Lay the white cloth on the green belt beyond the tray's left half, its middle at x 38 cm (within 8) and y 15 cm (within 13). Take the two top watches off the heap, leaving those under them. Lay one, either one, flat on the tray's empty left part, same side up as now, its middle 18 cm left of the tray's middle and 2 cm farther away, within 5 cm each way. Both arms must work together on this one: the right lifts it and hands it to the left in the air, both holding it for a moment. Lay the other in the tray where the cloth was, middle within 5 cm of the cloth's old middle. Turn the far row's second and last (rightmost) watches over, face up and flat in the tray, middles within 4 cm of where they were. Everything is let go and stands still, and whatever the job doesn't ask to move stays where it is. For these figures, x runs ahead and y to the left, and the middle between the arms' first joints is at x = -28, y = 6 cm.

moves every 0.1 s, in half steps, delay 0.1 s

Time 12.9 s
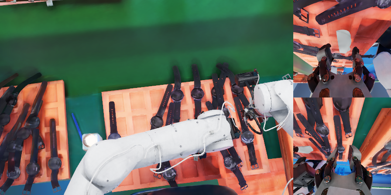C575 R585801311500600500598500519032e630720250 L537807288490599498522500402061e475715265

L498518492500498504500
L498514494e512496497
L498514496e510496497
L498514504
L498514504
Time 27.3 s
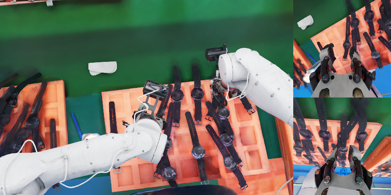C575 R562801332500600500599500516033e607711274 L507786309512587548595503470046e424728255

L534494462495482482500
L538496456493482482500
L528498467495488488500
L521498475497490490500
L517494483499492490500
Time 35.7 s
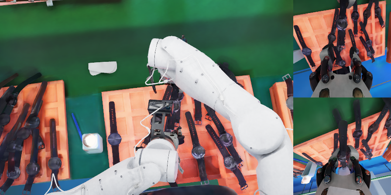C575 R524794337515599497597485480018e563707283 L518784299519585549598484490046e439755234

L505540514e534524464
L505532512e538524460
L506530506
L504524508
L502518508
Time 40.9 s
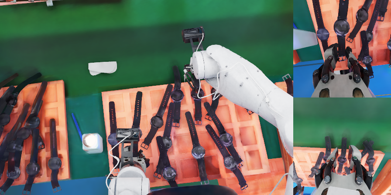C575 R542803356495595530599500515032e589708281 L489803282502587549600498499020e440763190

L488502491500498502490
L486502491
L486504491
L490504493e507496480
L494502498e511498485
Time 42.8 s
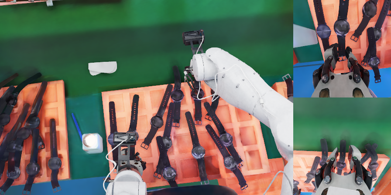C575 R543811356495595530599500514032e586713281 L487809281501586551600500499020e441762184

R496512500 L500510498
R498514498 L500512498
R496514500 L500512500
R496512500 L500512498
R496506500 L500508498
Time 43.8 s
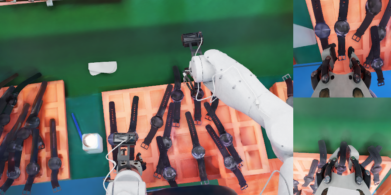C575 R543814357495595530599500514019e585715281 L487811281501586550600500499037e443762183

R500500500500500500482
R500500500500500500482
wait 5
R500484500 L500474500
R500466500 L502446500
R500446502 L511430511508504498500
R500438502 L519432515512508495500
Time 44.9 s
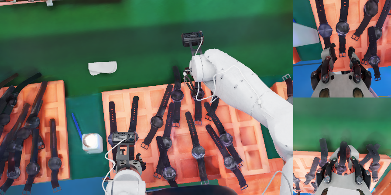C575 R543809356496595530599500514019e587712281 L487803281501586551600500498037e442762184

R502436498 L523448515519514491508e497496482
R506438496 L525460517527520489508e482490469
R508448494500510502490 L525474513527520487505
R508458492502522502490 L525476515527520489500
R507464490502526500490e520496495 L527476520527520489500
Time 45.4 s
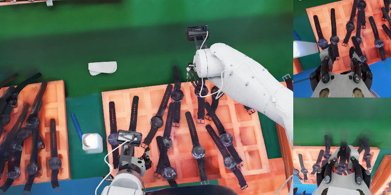C575 R545797354498595531600500506019e593705280 L494793286519572567598492481044e438760180

R507466488500526500490 L529476520527522489500
R509468486500526502490 L527478520529522490500
R511470485500524502490 L525480517529520490500
R513468485500524502490 L525482515527520489500
R513466485502526502490 L527482518525522489500
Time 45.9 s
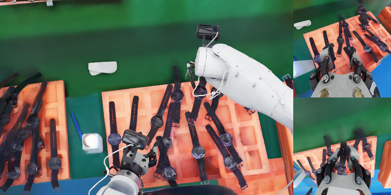C575 R549789351506595530599499483019e597701279 L503785292540549577591489460044e432758180

R513468487502526502490 L527480520527522491500
R523462489502526496490 L525478523529520490500
R525460491502526494490 L527478522527520489500
R523462489502524496490 L527480522527520489500
R521464489502524496490 L529478522529522490500
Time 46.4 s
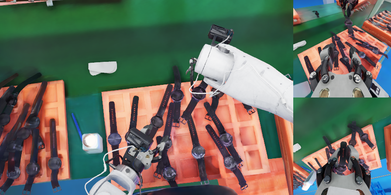C575 R552783346512595527591501459019e594686279 L511778297559524577580492441044e428758185

R521466487502526498490 L529482522527522489500
R519466487502524498490 L529480522527520489500
R519468487502524498490e485450489 L529478522527520489500
R508478492502514498490e486466493 L517488513516512495500
R504488502 L504500506506504500500
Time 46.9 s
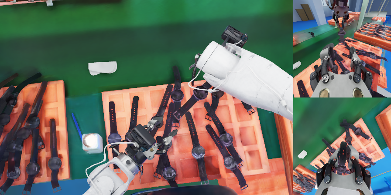C575 R556776343518595525581500442019e592675278 L517773302573502569569500427044e427760193

hold
hold
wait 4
L515502515
L529504528
L523500521
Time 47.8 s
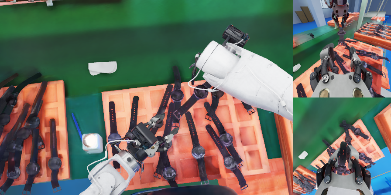C575 R556776343518595525581500442019e591674277 L520774304573502568568501427044e428760196

L519500519
L521502521
L525500521
L519500517
L515500513498502500500
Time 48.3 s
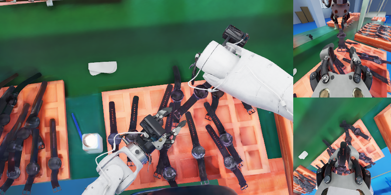C575 R556776343518595526581500442019e591674277 L525774309573502568568501427044e433762201

L511500511
L511500511
L510500509
L512500509
L512500509
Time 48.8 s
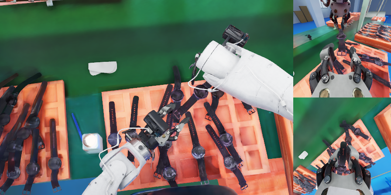C575 R556776343518595526581500442019e591674277 L527774311574503567567500426044e435762204

L510498507
L504498504
hold
L502500500500500498460
L502500500500500498460
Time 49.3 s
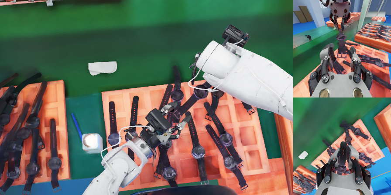C575 R556776343518595526581500442019e591674277 L528774312574503567567500426038e436763205

L502500500500500500468
L502498500500500500481
L500498500500500500481
L500498500500500500481
hold
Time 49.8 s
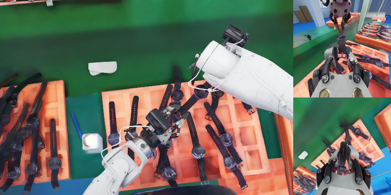C575 R556776343518595526581500442019e591674277 L528774312574503567567500426020e436763205

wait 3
R500500500500500500534
R500500500500500500534
R500500500500500500528
R500500500500500500509
hold
hold
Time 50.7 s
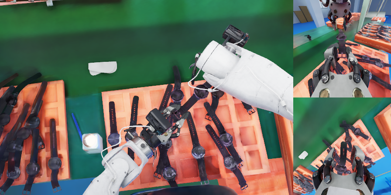C575 R556776343518595526581500442051e591673277 L528774312574503567567500426020e436763205

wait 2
R498488496
R496476494
R495468490 L500502500531500528490
R497470488e481456487 L500502500555502549490
R501476490498502500500e473456486 L502500498548504543490
R506486492498510498491 L500500500553502549490
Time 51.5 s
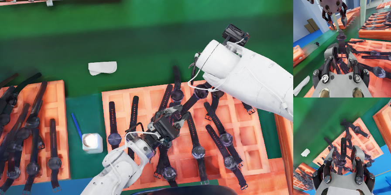C575 R554769340517595525581501441051e589668275 L528774312574502567562536431020e432761208

R508494494498518500491 L500500500571502564490
R508500492498520502494 L502498498578504572490
R508500492498520502500e464476494 L500500498578504572490
R509500490498518500500e454470491 L500498498578504570490
R514496495498518498500 L502498500578504570490
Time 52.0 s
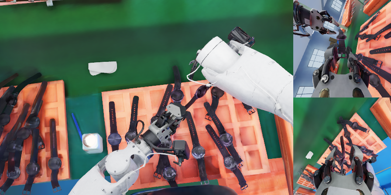C575 R555769338519596520570501429042e584664274 L528774312574502568516596479020e424757217

R514500495498520500500 L502498500578504570490
R512502493498520500500e470486494 L500500500578502572490
R508502492498520500500e462482494 L498502500578502572490
R512498495498520500500 L500500500578504570490e459376664
R510498499500512500500 L500498500582508577490e493338692
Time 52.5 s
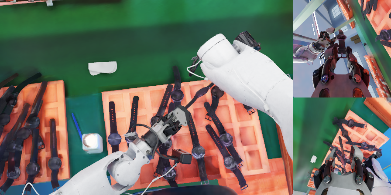C575 R557769336521597514556500417042e576660273 L528774312572502569457579543020e420744234

R506500500 L500500498588508583490e535338672
Re474490495 L498498498595508589490e564350642
Re468488494 L498496498595508587490e580372607
R504498498 L500496498553508549490
R504500498 L504500498515506515490
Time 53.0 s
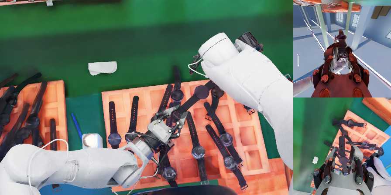C575 R558769337522597514555500416042e573659272 L528774312574502567433501574020e427717263

hold
hold
hold
hold
hold
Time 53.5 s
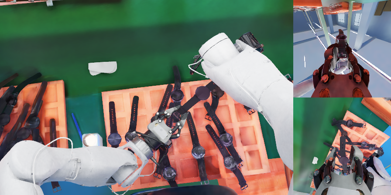C575 R558769336522597514555500416042e573659272 L528774312574502567433500574020e429715265

hold
hold
R502512502
R504524506500498500500
R506528504
R506520504e482508505
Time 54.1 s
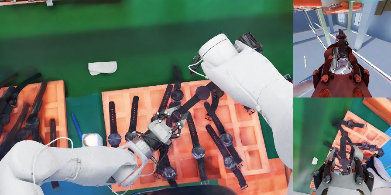C575 R558773337521597514555500417042e572660273 L528774312574502567433500574020e429715265

R506516504e478504503
R506514504
R504516504
R502510502
R502510502
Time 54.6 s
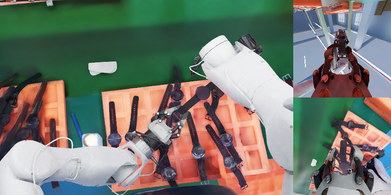C575 R559776337521597514555500417042e569662274 L528774312574502567433499574020e429715265

R504512502e482504501
R504510502e482502501
R504504502
R500502502500498500460
R500502500500498500460
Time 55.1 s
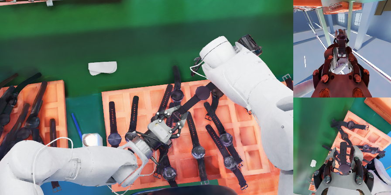C575 R560777338521597514556500417030e567663274 L528774312574502567433499574020e429715265

R500500500500500498470
R500500500500500500482
R500500500500500500482
R500500500500500500482
hold
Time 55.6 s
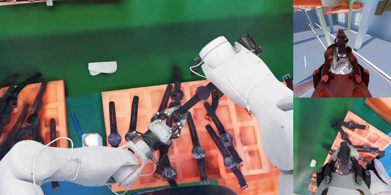C575 R560777338521597514556500417018e567663274 L528774312574502567433499574020e429715265

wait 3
L500500500498500500527
L500500500498500500527
L500500498500500500523
L498500500500500500506
hold
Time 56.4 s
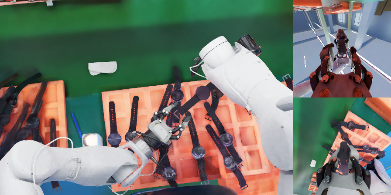C575 R560777338522597514556500417018e567663274 L528774312574502567433500574045e428714265

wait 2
L477500479
L456498460
L443502451
L443500449e482472501
R491516512502484500490e484510503 L466502468e505472510
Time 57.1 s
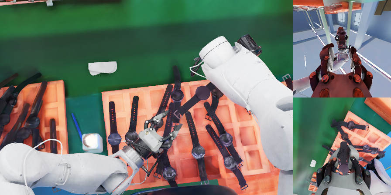C575 R560777338522597514556500417018e567664275 L518774303574502568432500574045e423713263

R483532523502470500490e481524511 L493502488
R483540525502464498490 L504498498
R482540527502464498490
R478542527500464498490 Le533482518
R478542529502464498490 Le541478522
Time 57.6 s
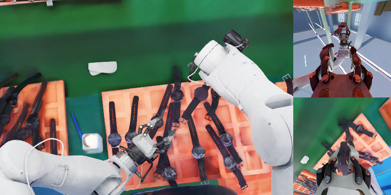C575 R554786344516596522578500438018e564670277 L516774302573502568432501573045e424709265

R480542527502464498490 L506498496
R480540527502464498490
R480540529502464498490 L496500504
R480542527502464498490e501546514 Le527488512
R480542527502464498490e503548512 Le527488512
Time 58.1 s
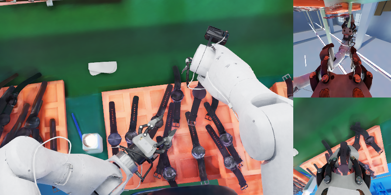C575 R549795351510596528593500464018e561679280 L517774302574502567433500574045e428707267

R476542527500464502490
R483542523500470500490
R491540518502478498490
R493534512502484498490
R498528506500492500490
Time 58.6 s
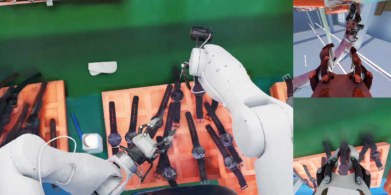C575 R544806356503595530600500491018e560690282 L517774302574502567433500574045e430706268

R500524504
R502520502
R502516502
R502514502
R502510502
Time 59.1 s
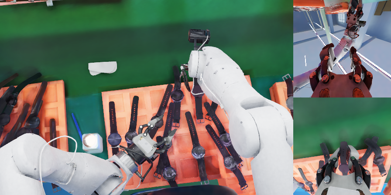C575 R544810357502595530600501492018e560696282 L517774302574502567433500574045e430705268

R502510500
R502510502
R502510502
R502506502
hold
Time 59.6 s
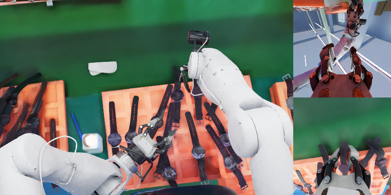C575 R544813356502595530600501492018e560698283 L517774302574502567433500574045e431705268

R502500502502500498517
R502498502502500498517
R502500500500498500515e510500503
Re510502503
hold
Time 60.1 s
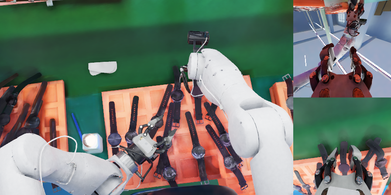C575 R544813357502595530600500493034e560698283 L517774302574502567433500574045e431705268

hold
hold
hold
hold
hold
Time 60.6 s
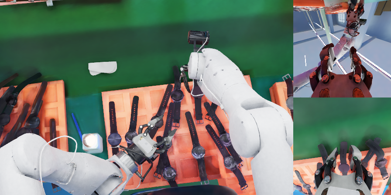C575 R544813357502595530600500492034e561697283 L517774302574502567433500574045e431705268

hold
R502472500
R506446498
R522444499498488500500
R538460494494474498500
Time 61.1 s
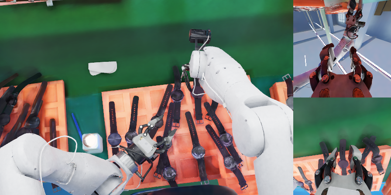C575 R545806356500595530600501496034e563692283 L517774302574502567433500574045e431705268

R559480489490468495500
R563488489490466497500e544482502
R567492488490466497500e548488503
R563494485490468499500
R538494492496482498500
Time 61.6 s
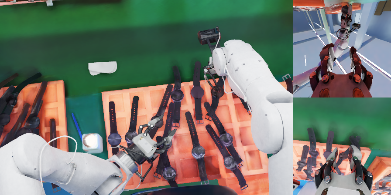C575 R559803352494598520596500528034e570687283 L517774302574502567433500574045e431705268

R536496494496484498500
R533494492494478500500
R542494492494482498500
R528496498498488498500
R520496499498490498500
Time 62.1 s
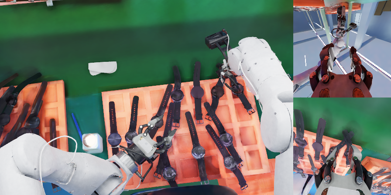C575 R567803350493599516591500541034e574686283 L517774302574502567433500574045e431705268

R520496499498490500500
R520496499498490500500
R518496497498492498500
R516498497498492498500
R516498497498492500500e518502499
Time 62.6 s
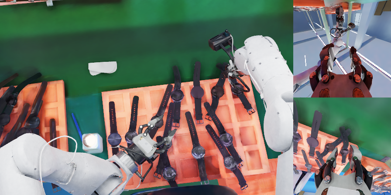C575 R571802349493599513587500549034e576686283 L517774302574502567433500574045e431705268

R518496499498492500500e520502499
R508498498
hold
hold
hold
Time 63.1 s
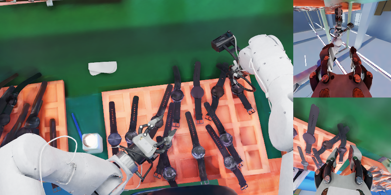C575 R574802349493599512585500552034e578687283 L517774302574502567433500574045e431705268

hold
R500518500
R500532500
R500536498
R500522500
R500518500
R500516500
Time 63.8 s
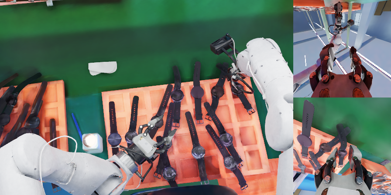C575 R574808349493599512585500552034e578692283 L517774302574502567433500574045e431705268

R500518500
R500516502
R498512500
R498512500
R498512502
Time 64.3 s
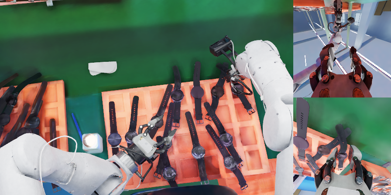C575 R574812349493599512585500552034e578695284 L517774302574502567433500574045e431705268

R498510500
R498504500
hold
R498502500500500500465
R498502500500500500465
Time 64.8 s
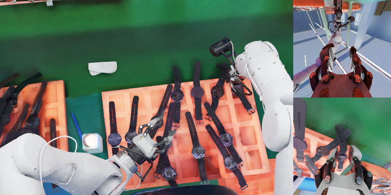C575 R573813349492599511585501552023e578696284 L517774302574502567433500574045e431705268

R502502502500500498477
R502500500500500500483
R502500500500500500484
R500500500500500500483
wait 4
R502472500
R502444500
